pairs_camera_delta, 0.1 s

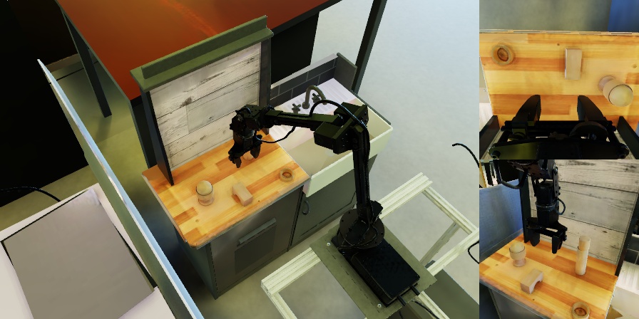R 15 -5 1074, 0 61 79, -82 46 -35, 49. Camera 990, 0 -60 -80

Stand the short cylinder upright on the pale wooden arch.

position x=+7 y=-36 z=+9 rotation rx=+0.1 ry=+1.3 rz=+0.8 grip=+1
